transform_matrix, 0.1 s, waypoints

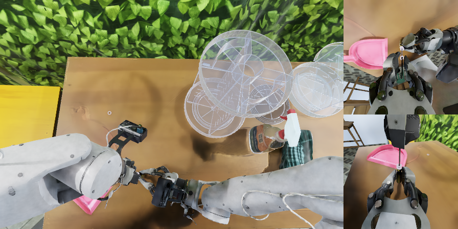R 298 57 60, 31 94 -16, 95 -30 6, 14. L 304 79 130, -5 -19 -98, -41 -89 20, 8. Camera 299 7 720, 29 -7 -96, -1 -100 7
right matrix: -0.006 0.952 0.306 0.298 0.169 -0.301 0.939 0.057 0.986 0.057 -0.159 0.060; gripper: 0.014
left matrix: 0.909 -0.414 -0.049 0.304 -0.415 -0.889 -0.195 0.079 0.037 0.197 -0.980 0.130; gripper: 0.008

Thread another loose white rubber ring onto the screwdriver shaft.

right matrix: -0.004 0.954 0.301 0.298 0.169 -0.296 0.940 0.057 0.986 0.054 -0.160 0.060; gripper: 0.000
left matrix: 0.908 -0.415 -0.052 0.303 -0.417 -0.888 -0.192 0.078 0.033 0.196 -0.980 0.124
